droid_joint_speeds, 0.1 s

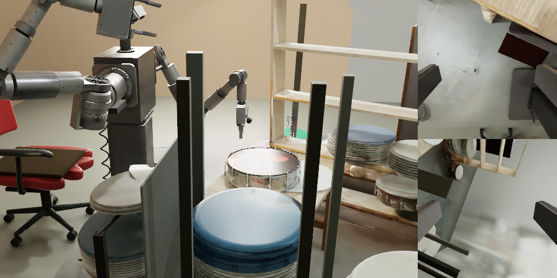R joints -13 -38 90 -118 153 69 -97, 219 -430 734, 85 44 -27, 12 33 94, 80. L joints -116 -87 105 -111 -13 134 -21, 457 418 93, 2 -1 -100, -1 -100 1, 80. Camera 525 -1774 861, -10 93 -34, 99 11 0

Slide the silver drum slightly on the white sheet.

[0.04, 0.01, -0.03, -0.03, 0.00, -0.01, 0.00, 0.00, 0.00, 0.00, 0.00, 0.00, 0.00, 0.00, 0.00, 0.00]
